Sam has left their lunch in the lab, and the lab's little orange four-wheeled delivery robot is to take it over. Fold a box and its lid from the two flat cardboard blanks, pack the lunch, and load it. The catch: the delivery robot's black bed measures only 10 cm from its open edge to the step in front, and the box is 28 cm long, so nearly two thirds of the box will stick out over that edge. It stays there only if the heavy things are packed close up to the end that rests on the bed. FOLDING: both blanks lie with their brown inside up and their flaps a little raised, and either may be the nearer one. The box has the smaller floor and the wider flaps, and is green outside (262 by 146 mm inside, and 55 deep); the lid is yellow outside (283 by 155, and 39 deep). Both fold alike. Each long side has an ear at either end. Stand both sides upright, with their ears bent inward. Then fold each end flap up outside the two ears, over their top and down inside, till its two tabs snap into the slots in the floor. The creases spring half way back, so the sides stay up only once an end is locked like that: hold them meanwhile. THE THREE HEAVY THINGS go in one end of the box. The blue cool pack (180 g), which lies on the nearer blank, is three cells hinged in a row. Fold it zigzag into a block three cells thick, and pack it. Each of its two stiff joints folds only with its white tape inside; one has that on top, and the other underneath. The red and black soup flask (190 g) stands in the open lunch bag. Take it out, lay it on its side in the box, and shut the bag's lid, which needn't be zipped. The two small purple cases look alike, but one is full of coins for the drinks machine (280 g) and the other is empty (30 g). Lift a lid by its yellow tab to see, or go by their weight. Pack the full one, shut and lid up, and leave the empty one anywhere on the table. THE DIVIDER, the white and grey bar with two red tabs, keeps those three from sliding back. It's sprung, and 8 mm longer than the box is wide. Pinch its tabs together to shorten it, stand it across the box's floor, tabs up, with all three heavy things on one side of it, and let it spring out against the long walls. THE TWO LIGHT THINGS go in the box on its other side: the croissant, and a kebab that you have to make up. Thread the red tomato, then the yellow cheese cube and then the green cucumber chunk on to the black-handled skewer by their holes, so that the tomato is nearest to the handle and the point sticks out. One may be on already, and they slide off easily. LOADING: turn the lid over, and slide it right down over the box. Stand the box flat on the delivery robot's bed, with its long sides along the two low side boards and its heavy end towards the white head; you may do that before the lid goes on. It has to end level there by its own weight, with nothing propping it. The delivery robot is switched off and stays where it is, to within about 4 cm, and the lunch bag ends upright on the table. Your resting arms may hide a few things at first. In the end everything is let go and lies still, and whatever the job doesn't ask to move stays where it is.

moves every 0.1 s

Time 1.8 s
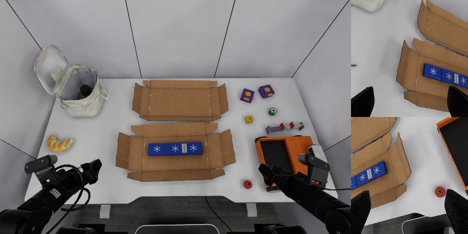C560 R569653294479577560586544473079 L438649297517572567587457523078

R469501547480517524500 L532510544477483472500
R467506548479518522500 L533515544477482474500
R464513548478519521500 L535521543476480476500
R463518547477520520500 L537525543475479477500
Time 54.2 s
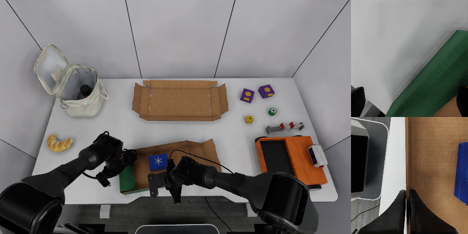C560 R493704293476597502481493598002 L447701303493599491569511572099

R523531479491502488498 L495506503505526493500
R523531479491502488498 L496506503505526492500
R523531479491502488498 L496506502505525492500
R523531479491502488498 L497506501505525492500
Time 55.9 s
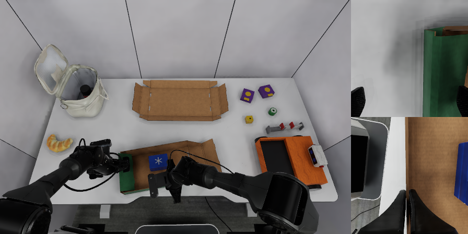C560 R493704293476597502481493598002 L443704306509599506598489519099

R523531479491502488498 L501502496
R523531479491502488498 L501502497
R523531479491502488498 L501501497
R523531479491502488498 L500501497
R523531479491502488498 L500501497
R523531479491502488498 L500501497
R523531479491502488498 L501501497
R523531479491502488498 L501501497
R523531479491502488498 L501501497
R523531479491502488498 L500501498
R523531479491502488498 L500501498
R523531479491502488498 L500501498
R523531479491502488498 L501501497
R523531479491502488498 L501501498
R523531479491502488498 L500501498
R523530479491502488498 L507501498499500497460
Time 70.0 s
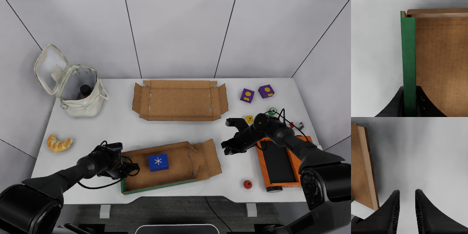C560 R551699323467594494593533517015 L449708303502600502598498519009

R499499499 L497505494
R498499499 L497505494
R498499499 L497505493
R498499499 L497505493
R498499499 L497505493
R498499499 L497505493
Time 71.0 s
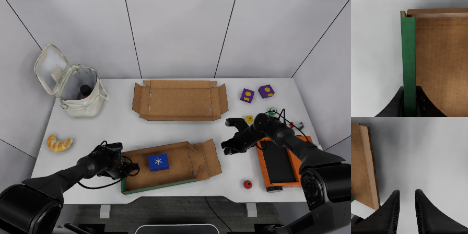C560 R551699323467594494592534518020 L449708303502600502598498519009

R492522497499501504521 L497505493
R487529495498501506511 L497505493
R484531495498501507500 L497505493
R477522494498500509500 L497505493
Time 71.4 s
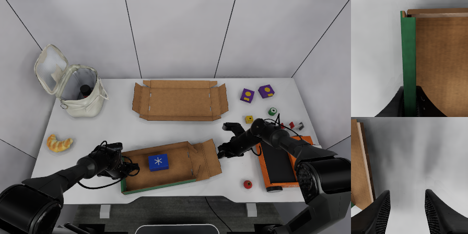C560 R547706322460591493590541517036 L449708303502600502598498519009

R471513494498500511500 L497505493
R466504493497500512500 L497505493
R465500492496500513500 L497505494
R464495491496500514500 L497505494
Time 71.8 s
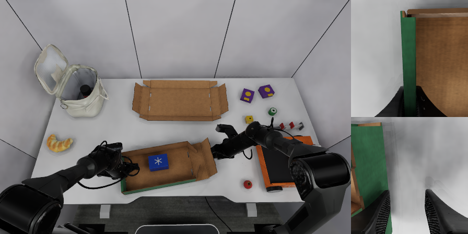C560 R537707321448585493584552516036 L449708303502600502598498519009

R464491490495499515500 L497505494
R465488488494498515500 L497505493
R465487486494498515500 L497505493
R467489486494497512500 L497505493
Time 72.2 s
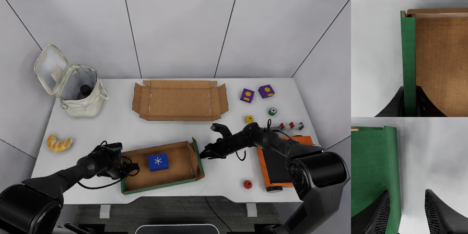C560 R527702320437577492576564514036 L449708303501600502598498520009

R468491486495497510500 L497505493
R471495487495497506500 L497505493
R473498488496497504500 L497505493
R478502490497498498500 L497505493
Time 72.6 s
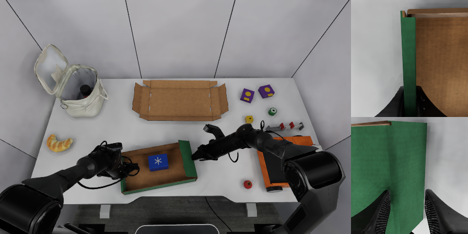C560 R520700318432573490572568514036 L449708303502600502598498520009

R482506492498499493500 L497504494
R488509496500500486500 L497504494
R492511497502500482500 L497505493
R495511498503499479500 L497505493498502501492
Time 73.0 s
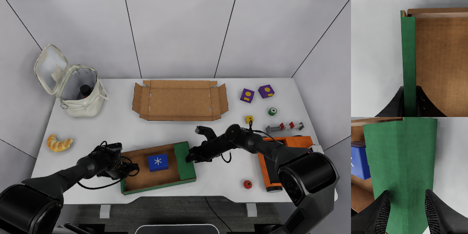C560 R514702316442581490580559514036 L449708303501600502598498520009

R498511499503500477500 L498504493
R499511500503500477500 L498504493498502501492
R500512500504500477500 L497504493498502501492
R501513501504500477500 L497504493
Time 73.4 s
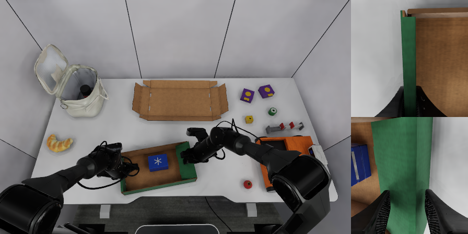C560 R513703315463593494591538517036 L449708303501600502598498520009

R501514501503500477500 L498504493498502501492
R502512501502501483500 L498504493498502501492
R503508501500501490500 L497504493
R504506500499500495500 L497504493498502501492
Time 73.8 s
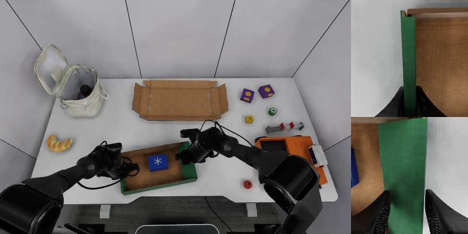C560 R513705316477597498595523519036 L449708303501600502598498520009

R503506499499500497500 L498504493498502501492
R503505499 L498504493498502501492
R503505500 L497504493
R504506500 L497504493
R503505500 L497505493498502501492
R503505500 L498504493
R504505500 L498504493
R503506500 L497504493498502501492
R503505500 L497504493498502501492
R503505500 L497504493498502501492
R504505500 L498504493498502501492
R503505500 L498504493498502501492
R503505500 L498504493498502501492
R503505500 L497504493
R504506500 L497504493498502501492
R504506500 L498504493498502501492
R503505500 L497504493
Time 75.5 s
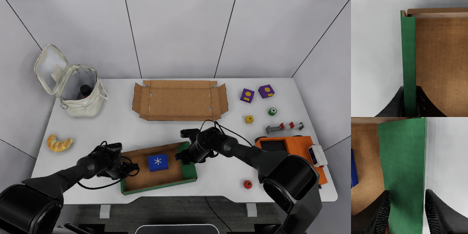C560 R513705316477597498596523518036 L449708303501600502598498520009

R503504500 L497504493
R503504500 L497504493498502501492
R503504500 L498504493498502501492
R503505500 L498504493498502501492
R503504500 L497505493
R502503500 L497504493
R502503500 L497504493
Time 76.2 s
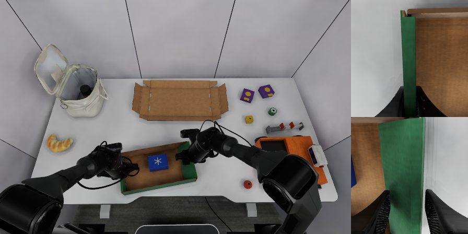C560 R513706316478598498596522518036 L449708303501600502598498520009

R502503500 L498504493
R503504500500500495464 L498504493
R504505501500499491464 L498504494
R504505501501499488478 L498503495499502500492
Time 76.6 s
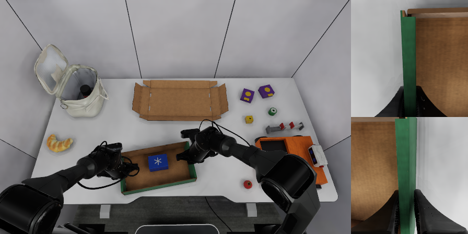C560 R515707316485599498597515519013 L449708303501600502598498520009

R501505500501500488488 L498503496
R501506500502500488489 L499502497500501500492
R502507501502500488490 L500501499501501499492
R501506500501500492491 L499501498
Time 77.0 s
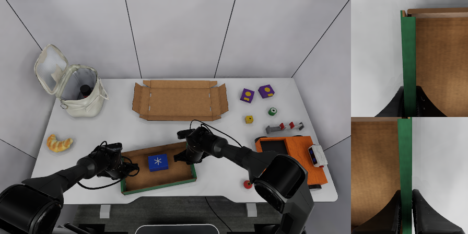C560 R515707316496600500598504519009 L449708303501600502598498520009

R501506500500500496492 L499502498
R500506500500500498492 L500502498
R500506500500500499492 L500501498
R500506500 L499501498
R500506500 L499502498
R500506500 L499502498
R500506500 L499501498
R500504500500500499540 L500499498500501500540
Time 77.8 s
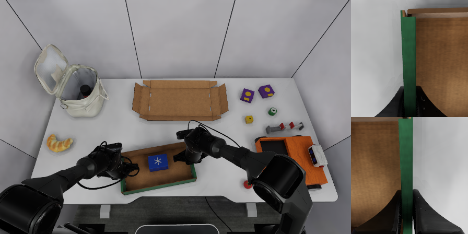C560 R516707316499600500598501519013 L449709303502600502598498519013

R500501500500500499540 L500496498500501500540
R500485501500500499540 L500480498500501500540
R500467501500500500538 L500464498500500500532
R507453508501500500524 L508452501500503500518
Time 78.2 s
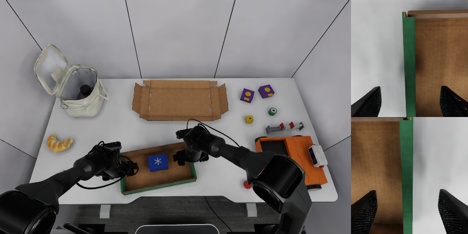C560 R515704316500600500598500520069 L449703303502600503598498519066

R514446515501501500511 L515449504500506500507
R527457529503506500500 L520461505500516500500
R538470540505510500500 L521474505500525500500
R546483548507513499500 L520484504500534501500
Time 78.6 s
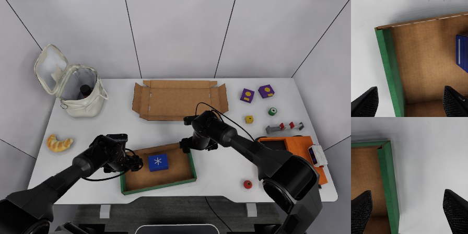C560 R521693324500600502599500514075 L455693306503600504600497506069

R548489551508514499500 L520489504499538501500
R548490553509515499500 L520493504499539502500
R547492554510515499500 L519494504499540502500
R547495554510515499500 L519495504499540501500
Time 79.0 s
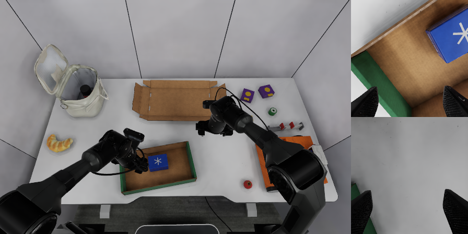C560 R538691341503599510600497496075 L462692308503600503592499460069

R546495555511514500500 L519495504499540501500
R546495556512514500500 L519495504499540501500
R546494556513513499500 L520495504499539501500
R547494556513512498500 L520496504500539501500
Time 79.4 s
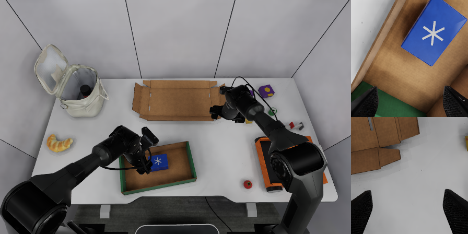C560 R551691356506598518598497482075 L467692310503600502570499428069

R547494556513512498500 L520497504500538501500
R548494556513511498500 L521498504500537501500
R548494556514511498500 L522499505499536501500
R547496555514510498500 L529507507499528501500
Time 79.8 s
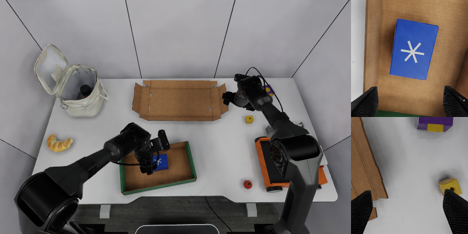C560 R566692374511595529595498470075 L474693313503600501536500407069

R547498554513509498500 L535514510499521501500
R544508551510506498500 L526511506499512501500
R543518548507503499500 L515503503500506500500
R529513532505501499500 L506496501
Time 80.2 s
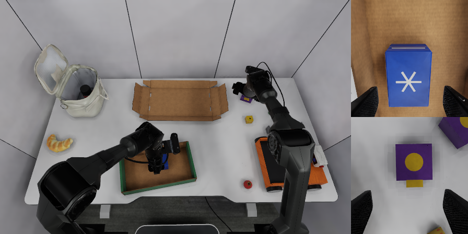C560 R581698391516592537592499461075 L482698314501600498519498402069

R515505517503500499500 L504494502
R504495508503500500500 L503494502
R499490507504499501500 L503494502
R499490506503499501500 L503494501
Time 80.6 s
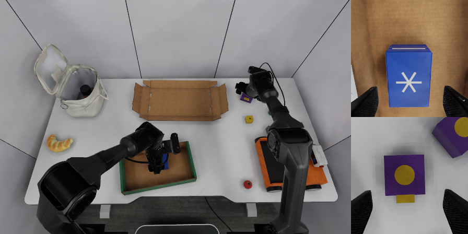C560 R584700393517591537592498461075 L482698314501600498519498402069

R499491505503499501500 L503494501
R499491505503499501500 L503494501
R499492504 L503494501
R499492504 L503494501
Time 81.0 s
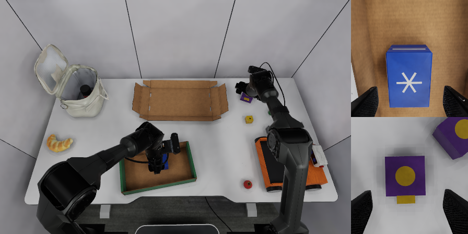C560 R584700393517591537592498461075 L482698315501600499519498402069

R499492504 L503495501
R499492504 L501496500
R499492504 L500497500
R499493504 L500497499
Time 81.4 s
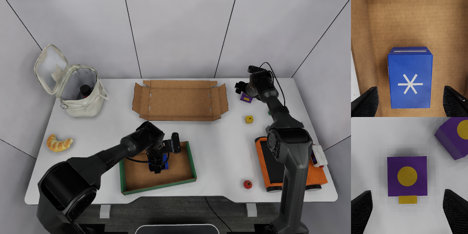C560 R583699394516591538592499462075 L483698315502600499518499402069

R500493503 L500497499
R500494502 L500497499
R500495501 L500497500
R500495501 L500497500
R500495501 L500497500
R500495501 L500498500
R500495501 L499498499
R500496501 L499498499
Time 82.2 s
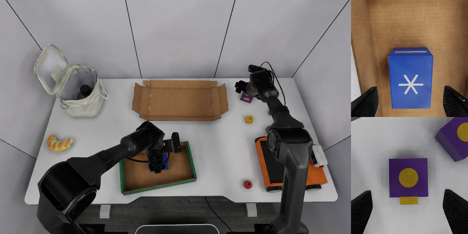C560 R583699394516591538592500462075 L483698315502600500518499402069

R500497501 L500498499
R500497501 L500498499
R500497501 L499498499
R500497501 L499498500
R500497501 L500509499
R500497501 L500518499
R500497501 L500518499
R500498500 L499522498499501501500
R500498500 L498521497
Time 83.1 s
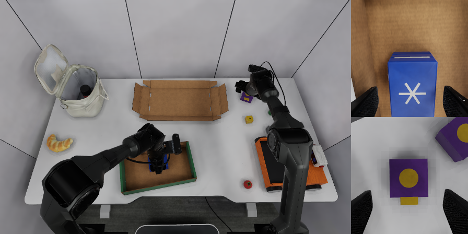C560 R583698394516591539592500462075 L484702316502600500518500402069

L498521497
L498517496
L498515497
L497513497
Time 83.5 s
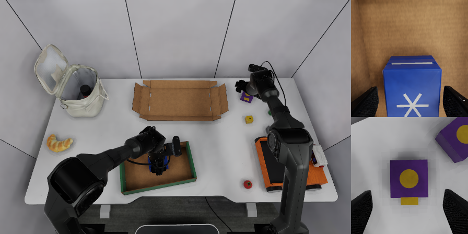C560 R583698394516591539592500462075 L484706316502600500517500401069

L497514497
L497514496
L497514497
L497513497
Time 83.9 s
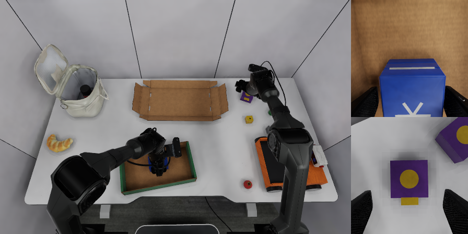C560 R583698395516591539592500462075 L484709316502600500517500401069

L497510497
L496508496
L496506496
L496505496
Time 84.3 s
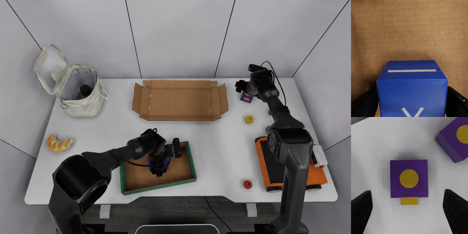C560 R583698394516591539592500462075 L484710315502600500517500401069

L497505497
L497505497
L497505497
L497504497
L497504497
L497504497
L497504497
L497504497
L497503497
L497503498
L497503498
L498503498
L498503498
L497503498
L497503498
L498503498
L498503498
L498502498
L498502498
L498503498
L498503498
L498502498499500500460
L498502498499500500460
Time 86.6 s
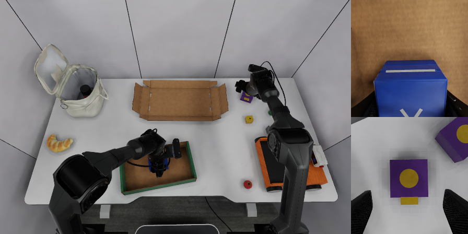C560 R583698394516591539592500462075 L484711315502600500516500401054

L498502498499500500460
L497502498500499500460
L497502498500499500460
L497502498499499500460
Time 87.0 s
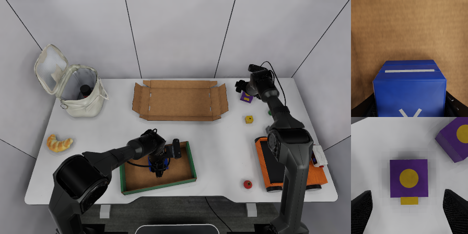C560 R583698394516591539592500462075 L484711315502600500516500401052

L497502498
L497502498
L497502498
L497502498
L498502498
L498502498
L498502498
L499502498
L499502498
L498502498
L499502498
L499502498
L498502498
L499502498
L499502498
L498502498
L498502498
L499502498
L499502498
L499502498
L499502498
L498502498
L499502498
L501497497500494500490
L502493496499488500490
L506493494499476500490
L510493493499466499490
L514493492499461499490
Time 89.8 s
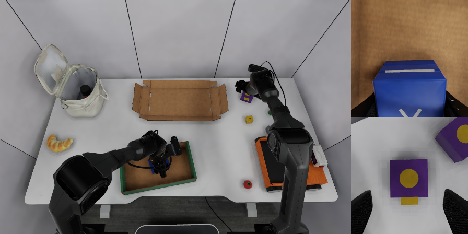C560 R583698394516591539592500462075 L485711314502600500540499408052

L515493492499459499490
L516493493500458498490
L517493494500458498490
L518493495500459498490
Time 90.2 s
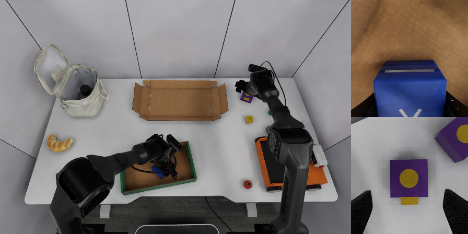C560 R583698394516591539592500462075 L489711311502600500576499435052

L519493496500459498490
L521493496501460498490
L522493496501461498490
L523493495501462498490
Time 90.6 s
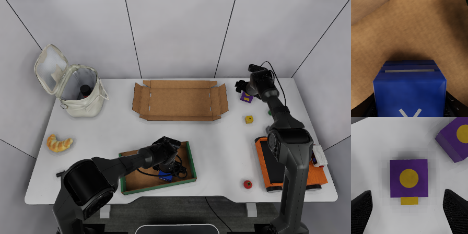C560 R583698394516591539592500462075 L494711308503600501597497474052

L524494495501463499490
L524495495501465499490
L523496494501467499490
L517499496501477500490
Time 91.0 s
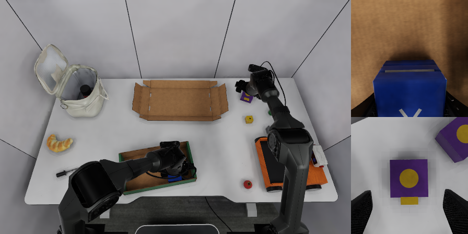C560 R583698394516591539592500462075 L499711306503600502600497508052

L512503499501486500490
L508503501501494500490
L507502501
L507502501
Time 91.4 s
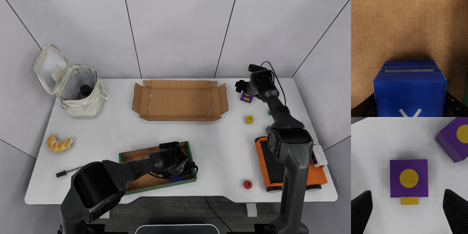C560 R583698394516591539592500462075 L500711306502600502598498519052

L507502501
L507502501
L507501501
L507502501
L507502501
R502509504 L507502501501499499514
R504517508 L507502501501499499509
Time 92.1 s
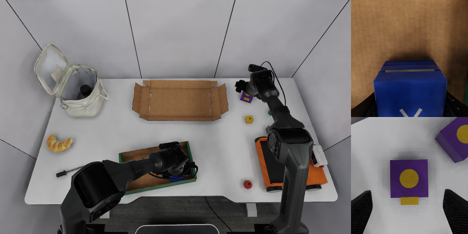C560 R583698394516591539592500462075 L500711306502600502598498519053

R505524511 L507498501501499499508
R506528512 L506492501
R507528512 L505480501
R506524512 L505472501
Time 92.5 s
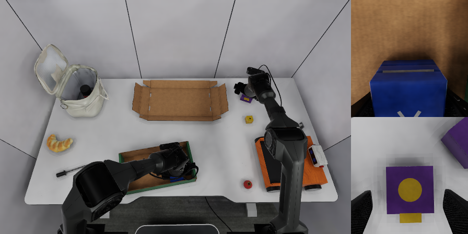C560 R584706398516591539592500462075 L501711306501600502598498519061

R505518509 L506471502
R503511506 L505472502
R502506504 L504475501
R502502503 L504476500
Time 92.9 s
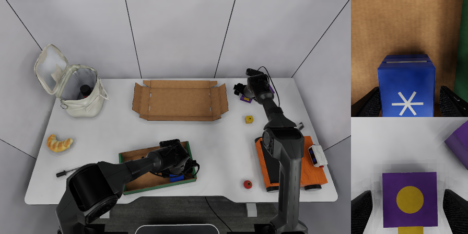C560 R585709399516591539592500462075 L501705306502600503598498519061

R501502502 L504478500
R502503502 L505479501
R502503502 L504480501
R502503502 L504480501
